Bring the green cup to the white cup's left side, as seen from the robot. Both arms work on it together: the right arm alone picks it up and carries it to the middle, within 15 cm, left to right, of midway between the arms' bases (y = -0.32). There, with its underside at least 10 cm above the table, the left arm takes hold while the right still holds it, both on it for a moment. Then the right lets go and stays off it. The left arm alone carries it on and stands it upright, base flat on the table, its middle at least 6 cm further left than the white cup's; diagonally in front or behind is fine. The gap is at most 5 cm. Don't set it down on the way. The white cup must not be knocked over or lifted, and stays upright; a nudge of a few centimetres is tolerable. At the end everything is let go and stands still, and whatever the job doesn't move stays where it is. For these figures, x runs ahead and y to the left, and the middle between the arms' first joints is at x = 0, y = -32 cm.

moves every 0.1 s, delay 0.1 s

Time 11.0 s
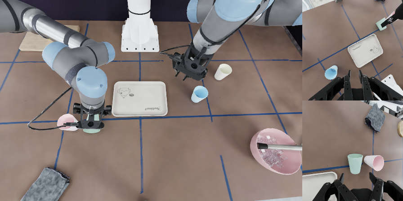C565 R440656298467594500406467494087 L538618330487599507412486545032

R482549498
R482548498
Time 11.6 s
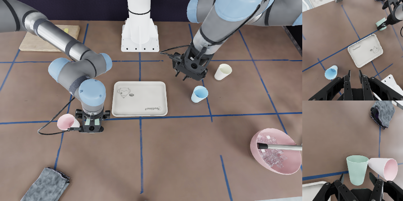C565 R435671297467595499406467492087 L538618330487599507412486545032

R494511500500500500460
R496506500
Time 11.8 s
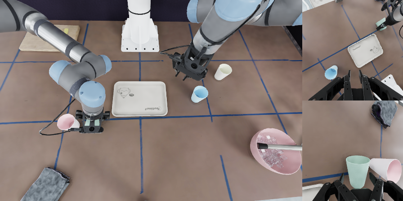C565 R435673297467595499406467492083 L538618330487599507412486545032

R497504500500500501460
R498502500500500501460
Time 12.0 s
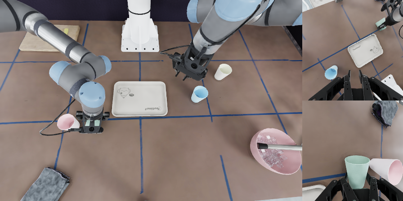C565 R434674297468595499406468492063 L538618330487599507412486545032

R498502500500500501460
R497502500500500501460
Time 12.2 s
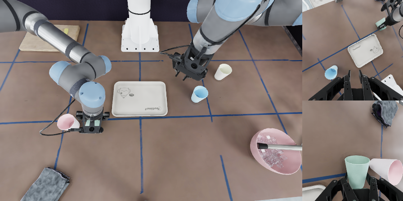C565 R434674297467595499406467492063 L538618330487599507412486545032

R497502500
R497502500
R497492500 L498497500
R497481500 L496493499
R498460500499497495490 L492487498
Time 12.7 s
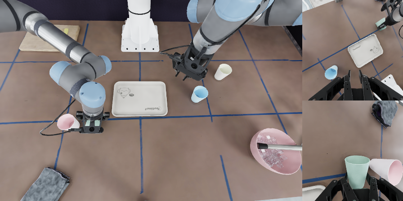C565 R434673298467594499406467492063 L538618330488599507412486545032

R500441499497493490490 L489481498
R500431498494489484490 L485474496
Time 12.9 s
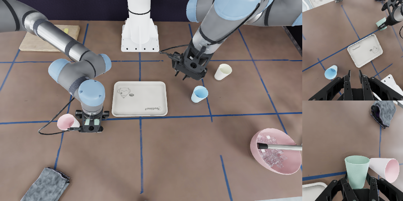C565 R434668298469595498405469491063 L537617330488599507412486545032

R500428499493486481490 L482469496
R504429501491483478490 L479463495
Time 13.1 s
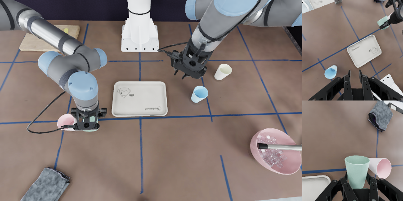C565 R435660298476597495404475487063 L535614330488599507412486545032

R508431504489481476490 L477460495
R515436509488480475490 L477460495
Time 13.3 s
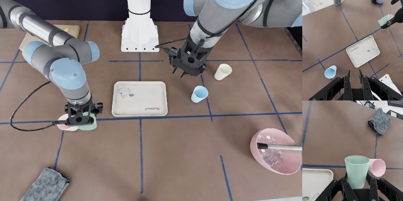C565 R435652298486598490403484480063 L533610329488599507412486545032

R521440513486479474490 L477461495
R529446519484478473490 L478464496
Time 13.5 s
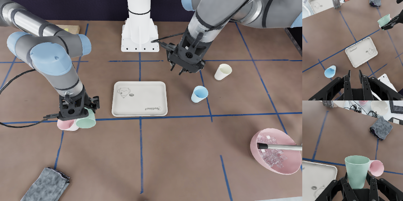C565 R437645299497599484404493473063 L530605329488599507412486545032

R535450524482477472490 L479467497
R541456529480476471490 L479470498
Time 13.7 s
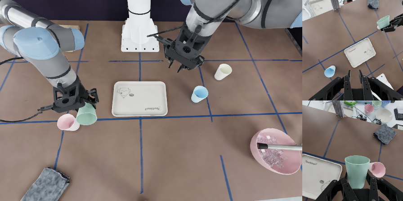C565 R440640300507597479406500466063 L528602329488599507412486545032

R546462534478476471490 L478472499
R550466537476476471490 L477475500
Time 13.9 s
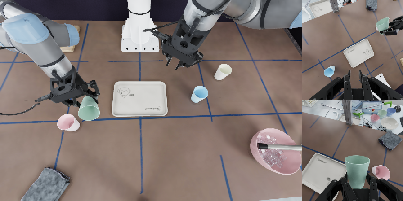C565 R445635303521594472410507457063 L525598329488599507412486545032

R551468538475476471490 L476477502
R552469539473477471490 L475479503
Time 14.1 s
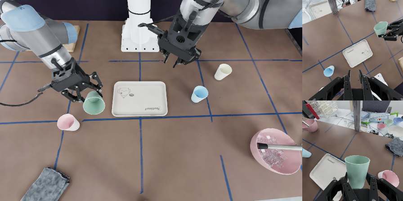C565 R451631308535587466416513447063 L523595329487599507412486545032

R553469540472478471490 L474481505
R554468541470479472490 L471484508
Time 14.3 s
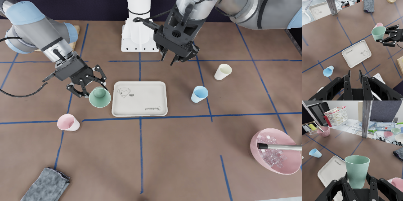C565 R458627312549578462424516437063 L520592329487599507412486545032

R555468542469481472490 L469485510
R557467545468482472490 L469488511
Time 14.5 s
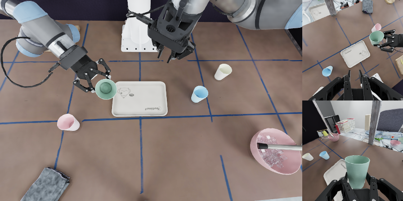C565 R466623318564563457435516426063 L515590330487599507412486545032

R560465547467484472490 L470490512
R562464549468486474490 L473493511
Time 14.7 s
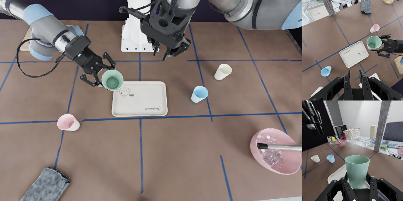C565 R472620322572553455440514421063 L513589331487599507412486545032

R564463550470488476490 L476495511
R556468544477492481490 L479497510
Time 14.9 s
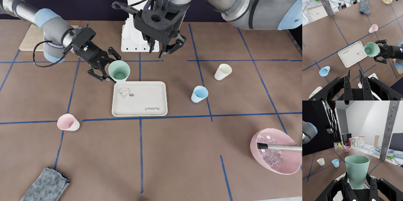C565 R482614330582534454449507415063 L509587333487599507412486545032

R548473538483495486490 L481498509
R532481526490497492490 L486499506
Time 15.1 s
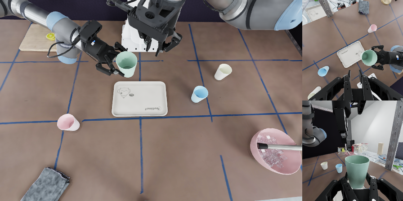C565 R489611335586523454452503412063 L506587334487599507412486545032

R520488516494499495490 L491500504
R511493508497499498490 L495500502
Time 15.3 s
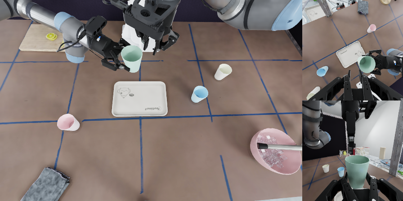C565 R492608338587519454453501412063 L505587334487599507412486545032

R505496504 L497500501
R502498501
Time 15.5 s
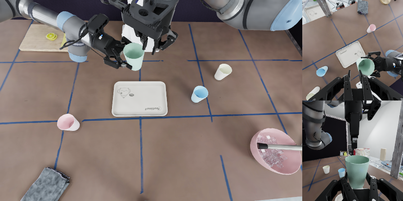C565 R493608339587518454453501412063 L504587335487599507412486545032

hold
hold
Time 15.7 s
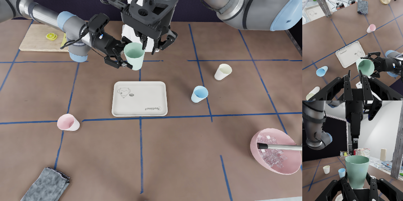C565 R494608339587518454453500412063 L504587335487599507412486545032

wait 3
L497506502
L493512503
L489521504501500500500
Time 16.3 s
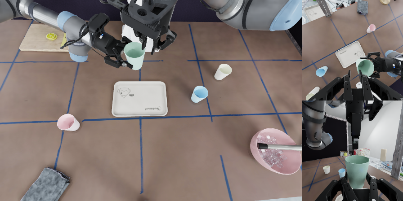C565 R494608339587518454454500411063 L504587335487599507412485545032

L488529505
L489532505
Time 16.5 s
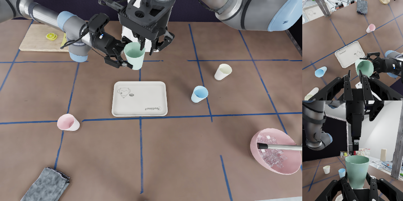C565 R494608339587518454454500411063 L502589335487599507412485546032

L491533504
L494530504
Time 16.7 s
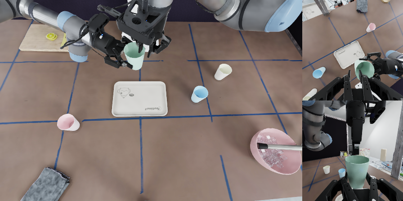C565 R494607339587518454453500411063 L500593336487599508412485545032

L496527503
L498520502501500500469
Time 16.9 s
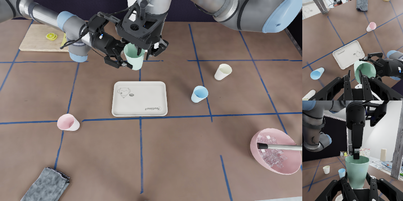C565 R494607339587518454453500412063 L499596336487599508412485545032

L499514501501500500469
L500509500501500500469
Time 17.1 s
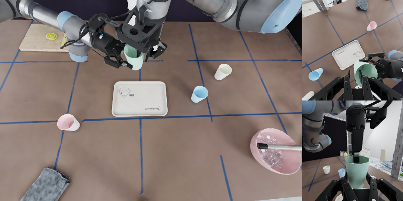C565 R494607339587518454453500412063 L499599337487599508412485545032

L501505500
L501503500501500500479
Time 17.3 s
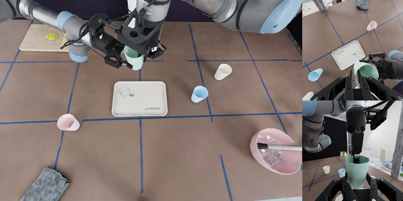C565 R494607339587518454453500412063 L499600337487599508412485545014

L502502500500500500494
L502502500500500500494
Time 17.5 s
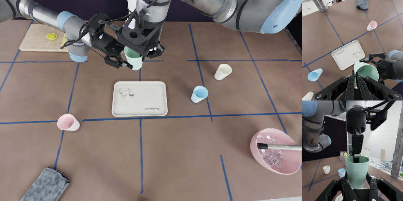C565 R494608339587518454453500411063 L499600337487599509412485545007

L502501500500500500494
hold
hold
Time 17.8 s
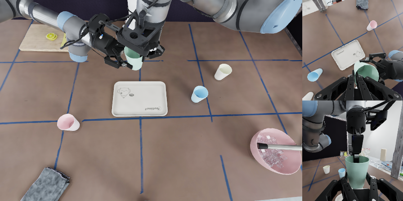C565 R494608339587518454453500411063 L499601337487599509412484545007

hold
R500499500500501499525
R500499500500501499525
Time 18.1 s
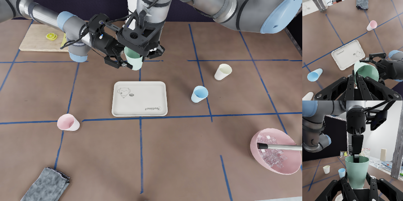C565 R494608339587518454453500411063 L499601337487599509412484545007

R500499501500501499525
R499499501500500500525
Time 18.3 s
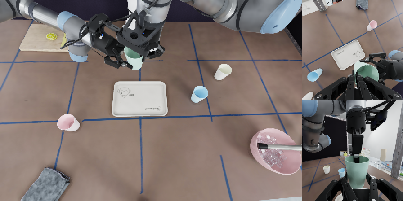C565 R494608339587518454453500412063 L499601337487599509412484545007

R491497505500500500525 L511501496
R483496510500500500511 L520500492
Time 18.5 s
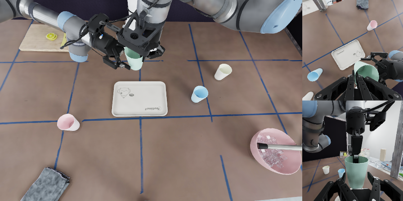C565 R493608339587518454453500412083 L499601337487599509412484545007

R469493518 L536501489
R457491524 L550502487
